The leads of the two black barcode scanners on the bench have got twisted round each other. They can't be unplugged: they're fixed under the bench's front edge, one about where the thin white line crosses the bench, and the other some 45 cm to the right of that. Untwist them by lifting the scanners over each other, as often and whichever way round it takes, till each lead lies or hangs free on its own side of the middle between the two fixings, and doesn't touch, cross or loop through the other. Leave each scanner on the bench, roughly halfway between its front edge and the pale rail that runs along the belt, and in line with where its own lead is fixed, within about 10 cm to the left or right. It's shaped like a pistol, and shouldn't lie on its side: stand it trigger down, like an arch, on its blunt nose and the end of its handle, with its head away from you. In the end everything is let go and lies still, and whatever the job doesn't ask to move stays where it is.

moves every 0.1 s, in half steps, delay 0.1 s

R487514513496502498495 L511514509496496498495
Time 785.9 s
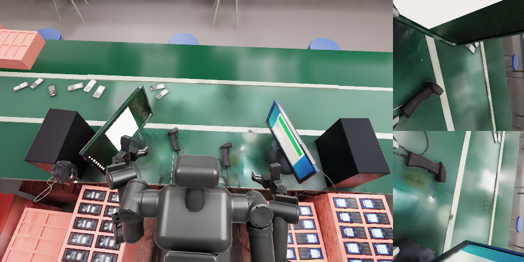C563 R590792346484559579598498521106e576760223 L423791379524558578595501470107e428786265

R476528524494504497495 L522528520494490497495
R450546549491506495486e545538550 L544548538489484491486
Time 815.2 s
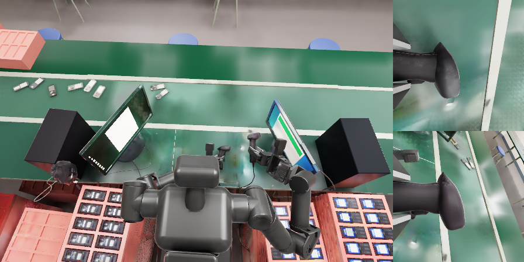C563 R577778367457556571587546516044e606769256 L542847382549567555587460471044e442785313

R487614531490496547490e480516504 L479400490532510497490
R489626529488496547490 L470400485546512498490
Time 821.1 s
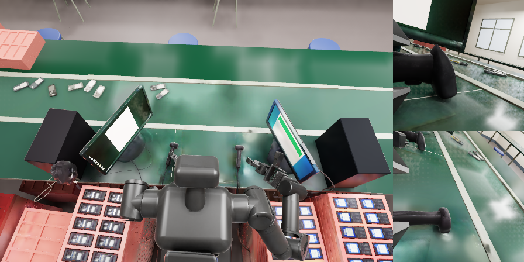C563 R582817366449554567576565505062e600771251 L461847387440512579528596506054e449790297

hold
hold
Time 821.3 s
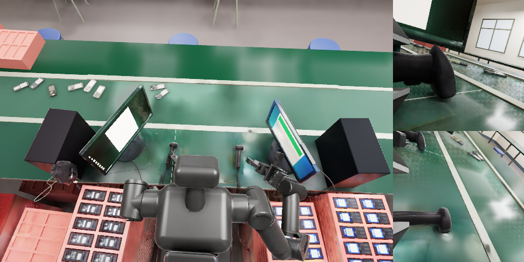C563 R582817366449554567576565505062e600771251 L461847387440512579528596506055e449790297

hold
L520496494
L539492488
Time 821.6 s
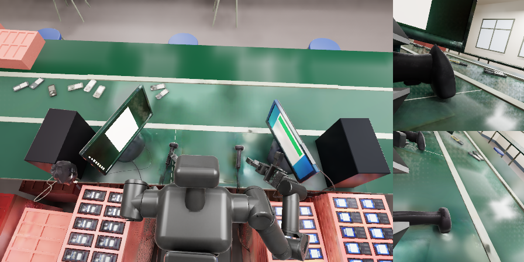C563 R582817366449554567576565505062e600771251 L462846387440512579528596506055e449790297

L550476481
L550468475
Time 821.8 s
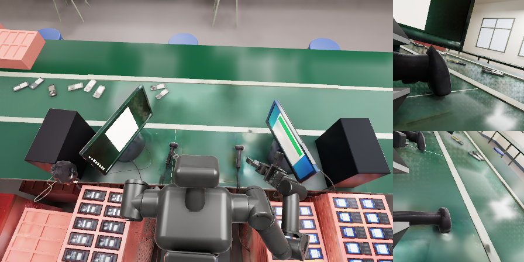C563 R582817366449554567576565505062e600771251 L466845386440513579529596506055e451790297

L533436465499500494500
L518408460499502488500
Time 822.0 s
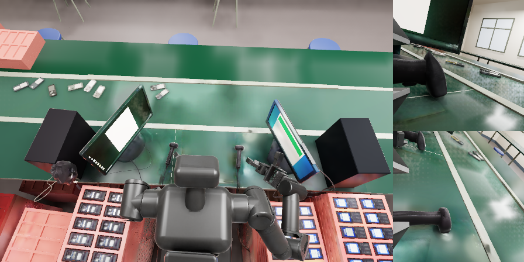C563 R582817366449554567576565505062e600771251 L470841383440514579529596505055e452790295

L502412456497500468500
L496432456493500452500e464502421
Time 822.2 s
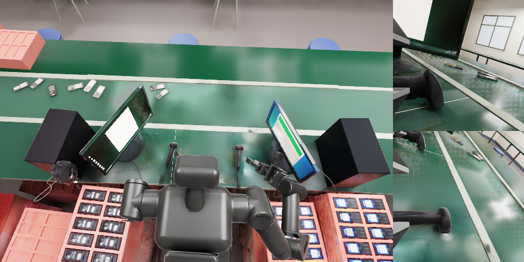C563 R582817366449554567576565505062e600771251 L472831379442518579536593505055e449791290

L492446461493500446506e469498423
L492454457491498445506
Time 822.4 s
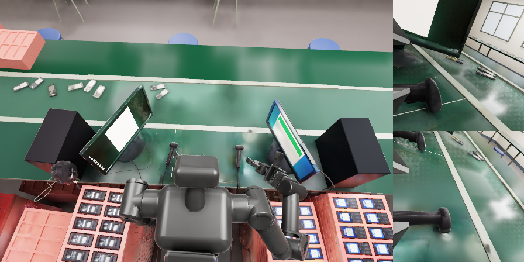C563 R582817366449554567576565505062e600771251 L472823375449533579556583502057e445791282

L489462465492498455505
L489466473494498462500
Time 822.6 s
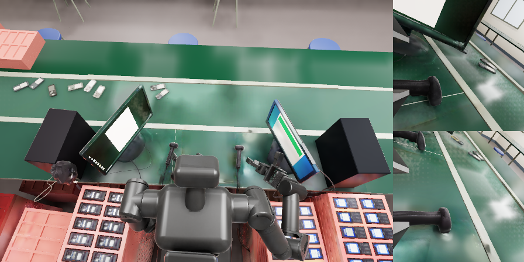C563 R582817366449554567576565505062e600771251 L472820372454542578567574500060e443790277

L495486484496500480500
L495496492
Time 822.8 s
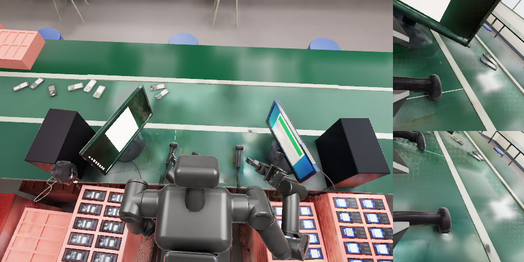C563 R582817366449554567576565505062e600771251 L471816370459549577576565500061e441790273

L498504496
hold
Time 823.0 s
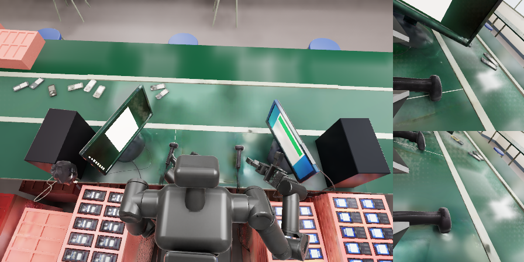C563 R582817366449554567576565505062e600771251 L471816370459549577576565499061e441790273

hold
hold
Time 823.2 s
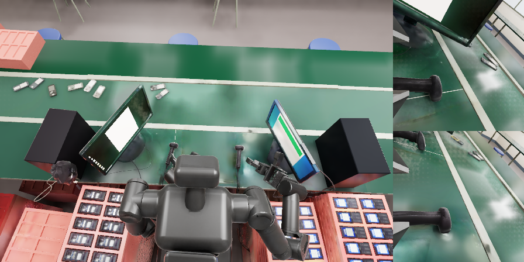C563 R582817366449554567576565505062e600771251 L471816370459549577576565499061e441790273

hold
hold
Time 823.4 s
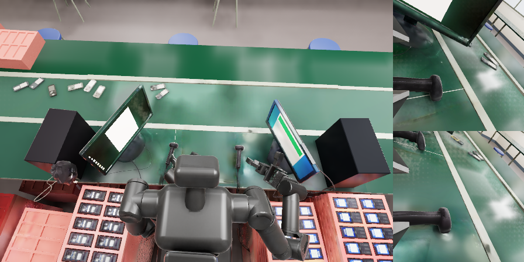C563 R582817366449554567576565505062e600771251 L471817370459549577576565499061e441790273

hold
hold
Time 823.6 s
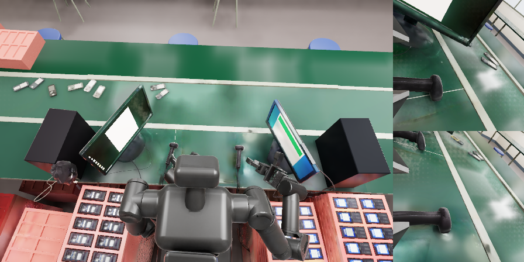C563 R582817366449554567576565505062e600771251 L471817370459549577576565499061e441790273

hold
hold
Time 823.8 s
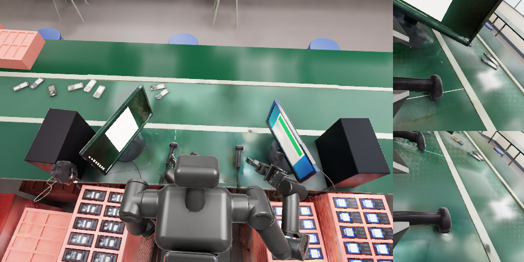C563 R582817366449554567576565505062e600771251 L471817369459549577576565499061e441790273

hold
hold
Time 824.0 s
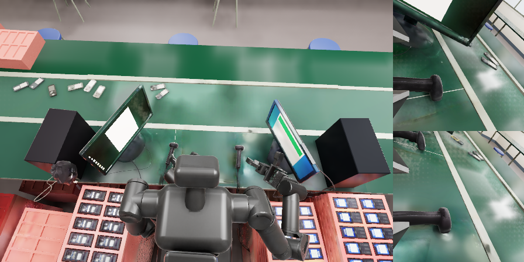C563 R582817366449554567576565505062e600771251 L471817369459549577576565499061e441790273

hold
hold
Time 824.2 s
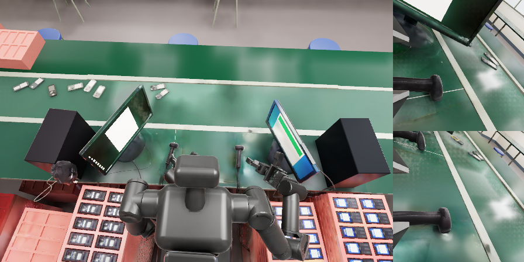C563 R582817366449554567576565505062e600771251 L471817369459549577576565499061e441790273

done
